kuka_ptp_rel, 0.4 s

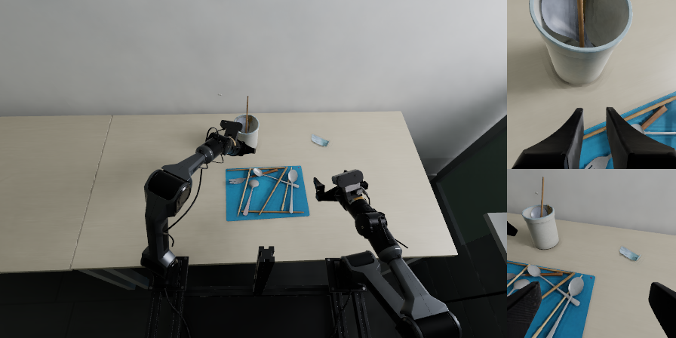R joints 13 42 -22 14 10 -16, 252 -233 245, 87 23 -44, 26 -97 1, 100. L joints -28 113 -80 -2 27 -11, 444 71 129, 51 -28 -81, -29 -95 15, 21. Camera -188 39 1046, 51 -2 -86, 0 -100 2

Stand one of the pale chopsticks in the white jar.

R: GRIP(99.8)
L: PTP_REL {A1 -2.51, A2 3.18, A3 -4.68, A4 -2.20, A5 16.21, A6 -1.59}
L: GRIP(21.6)
